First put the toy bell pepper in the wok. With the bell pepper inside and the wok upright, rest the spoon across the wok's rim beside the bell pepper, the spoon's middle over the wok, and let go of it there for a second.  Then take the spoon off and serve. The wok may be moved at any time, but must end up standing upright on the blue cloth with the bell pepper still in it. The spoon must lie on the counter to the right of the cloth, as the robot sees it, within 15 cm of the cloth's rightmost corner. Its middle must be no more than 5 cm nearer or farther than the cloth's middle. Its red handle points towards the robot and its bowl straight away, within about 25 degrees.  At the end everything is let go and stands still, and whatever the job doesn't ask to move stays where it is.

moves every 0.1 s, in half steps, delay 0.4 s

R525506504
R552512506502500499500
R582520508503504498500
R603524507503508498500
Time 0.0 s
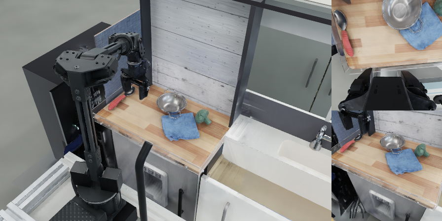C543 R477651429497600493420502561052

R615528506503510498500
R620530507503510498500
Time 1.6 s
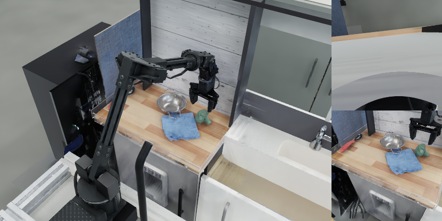C543 R527667435500600500422500563052

hold
R494528492500500503500
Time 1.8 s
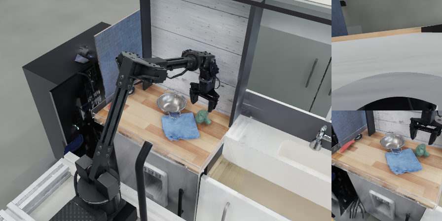C543 R528667435500600500422500563052

R491554484
R494552485495500504500
R496538488494502505500
R498518497
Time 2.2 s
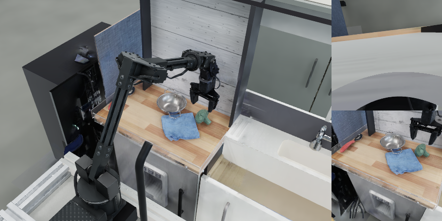C543 R528667435500600501422500563052

R498508497
R498506497
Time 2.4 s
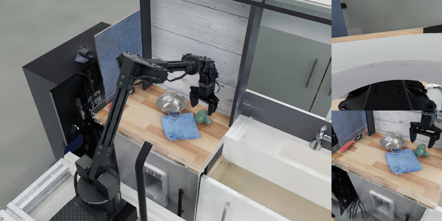C543 R528672435500600502422499563052

R498504497
R498504497
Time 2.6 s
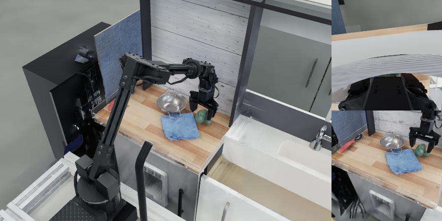C543 R527675434499600500423499563052

R498504497
R498502497
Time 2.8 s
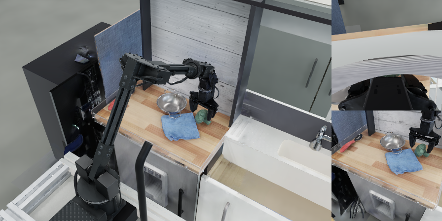C543 R527675434499600500423499563052

hold
hold
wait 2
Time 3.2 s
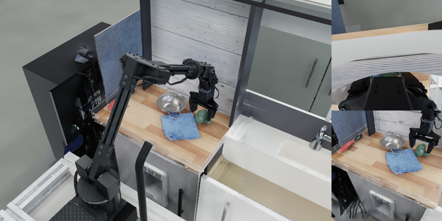C543 R527675434499600500423499563052

R500502500500498500460
R500502500500498500460
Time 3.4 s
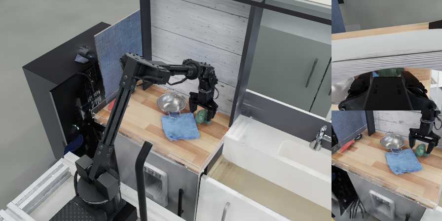C543 R527675434499600500423499563052

R500500500500500500463
R500500500500500500466
R500502500500500500466
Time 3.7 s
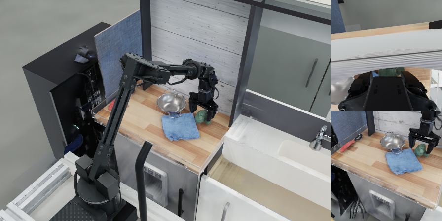C543 R527675434499600500423499563045

R500500500500500500466
R500470503502502499490
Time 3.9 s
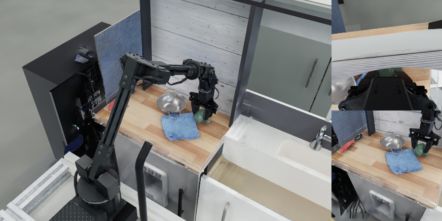C543 R527675434499600500423499563035

R504444505
R474426519502476496490
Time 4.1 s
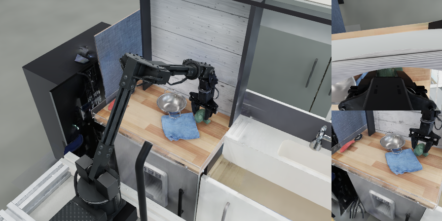C543 R527675434499600500423499563034

R445420534502452496490
R417444543500428497490
R396472551500410500490
R397486550500418500490
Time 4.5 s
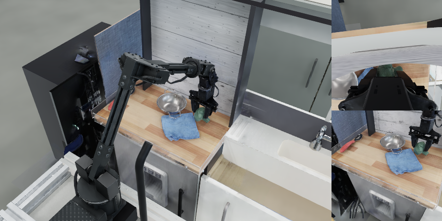C543 R527672433498600500422499562034

R405494544499430498490
R433506533499456498490
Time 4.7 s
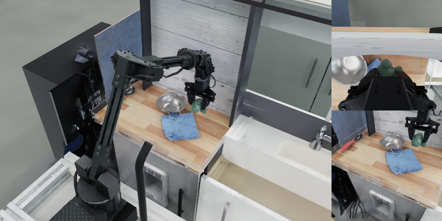C543 R522665436499600501412499547034

R453516521497480500490
R476512508497490500490
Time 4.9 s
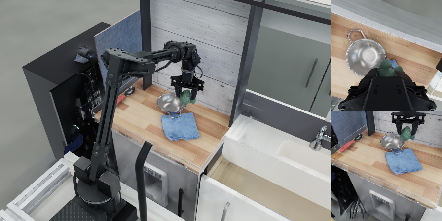C543 R514663441500600502403500523034

R491506502
R496500501
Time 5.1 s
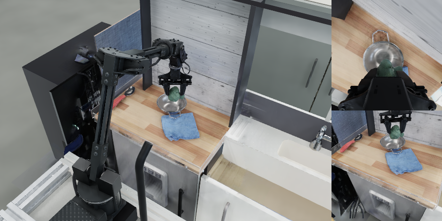C543 R504663445500600501400500496034

R497498502
R497498502
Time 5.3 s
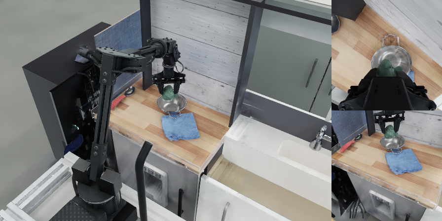C543 R500664446499600500400499492034

R497498502
R497498502
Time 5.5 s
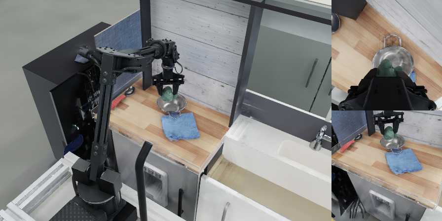C543 R500665446499600500400499491034

hold
hold
hold
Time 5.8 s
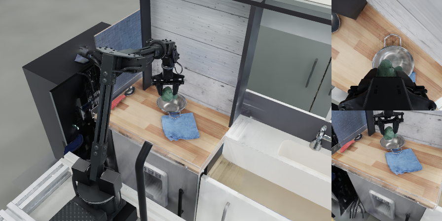C543 R500665446499600500400499491034

hold
R504518499500502500490
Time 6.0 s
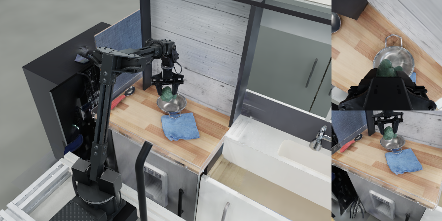C543 R499665447499600500400499490034

R508538497500504500490
R506544495
R504544495
R502532496
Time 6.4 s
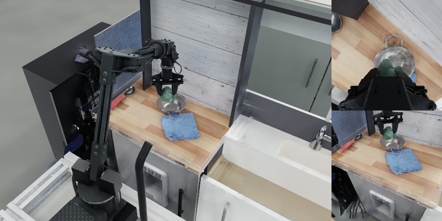C543 R499665447499600500401499490034

R502522493
R502512496
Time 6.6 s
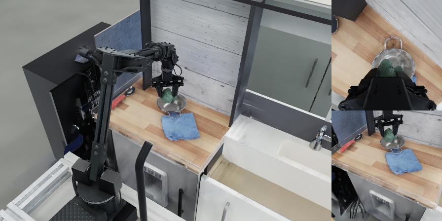C543 R499668447500600501401500490034

R503506498
R503504498
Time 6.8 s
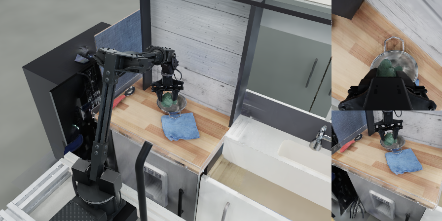C543 R499672447500600501400500490034

R503504498
R503502498
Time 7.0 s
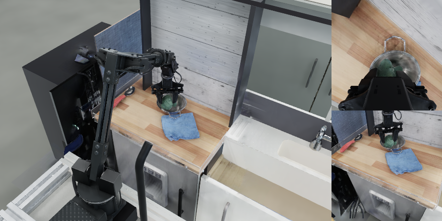C543 R499674447500600500400500490034

R503502498
R503502498
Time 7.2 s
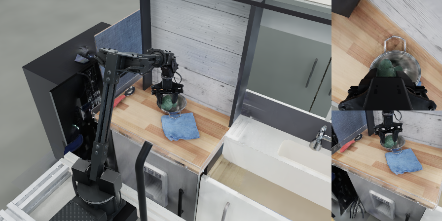C543 R499674447500600500400500490033

hold
R500502500498502501514
R500502500500502500511
R500502497500500500508
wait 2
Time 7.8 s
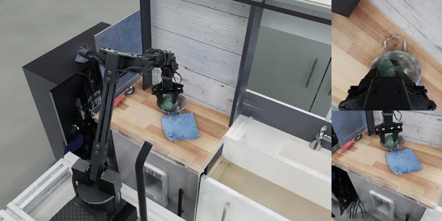C543 R499674447499600500400499490034

hold
R501472502
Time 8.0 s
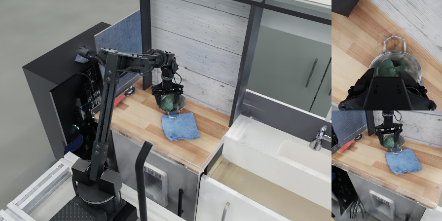C543 R499674447499600500400499490043

R502446503503500500500
R512440476502496499500
R521440449500492500500
R531466431500492500500
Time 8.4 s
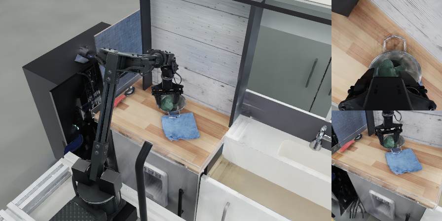C543 R499674447499600500400499490043

R536494428502494499500
R524516449
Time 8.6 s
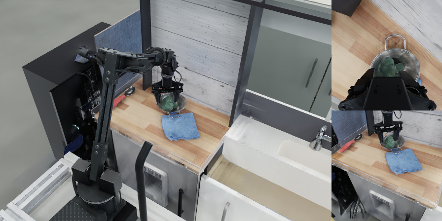C543 R499670446499600500401499489043

R514524475
R506516491
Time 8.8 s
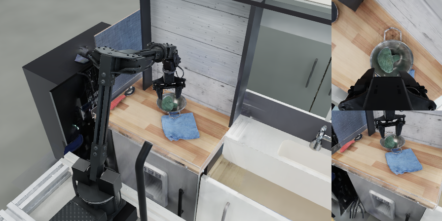C543 R501665441500600500401500485043

R502504496
hold
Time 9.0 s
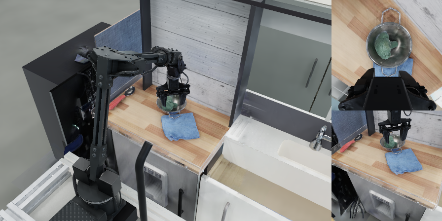C543 R504666434499600499401499483043

hold
hold
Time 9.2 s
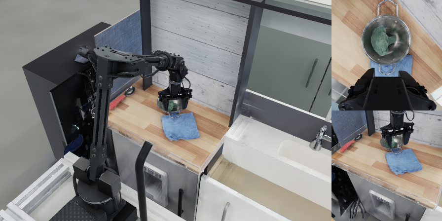C543 R505668432500600500401500484043

hold
hold
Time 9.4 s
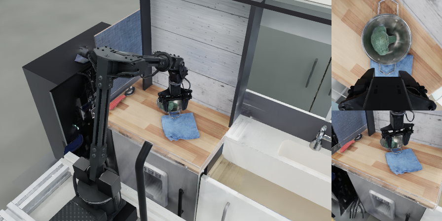C543 R505668432500600500401500483043

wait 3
R496526501498500501508
R491548504498502501508
R492548499497502502505
R493536498
R496516501
R496508501
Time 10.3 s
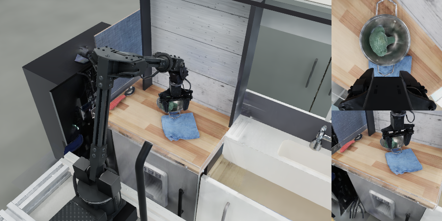C543 R506670432501600501401501483048

R497504502
R497502502
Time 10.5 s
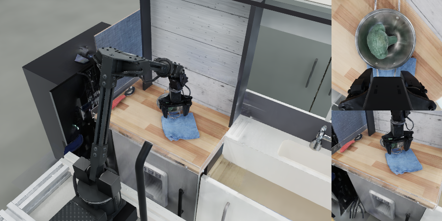C543 R506674432500600500401500483050

R494502502
R494502502
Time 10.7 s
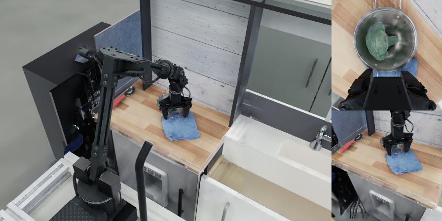C543 R506676432500600500401500484050

R497502502
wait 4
R500500500500500500460
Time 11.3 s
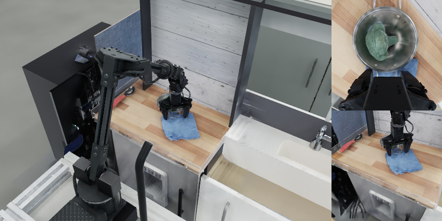C543 R506676432500600500401500484050

R500500500500500500460
R500500500500500500463
R500500500500500500463
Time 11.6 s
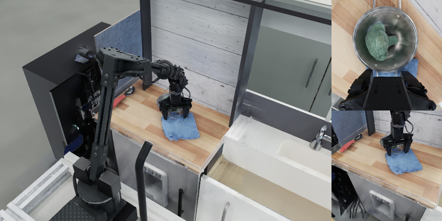C543 R506676432500600500401500484050

R500500500500500500463
R505470496
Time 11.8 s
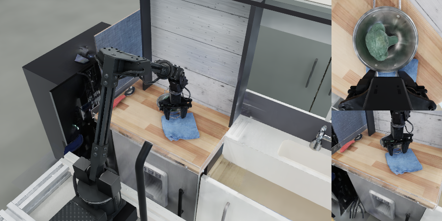C543 R506676432500600500401500484038

R508440494
R498440464499538498490
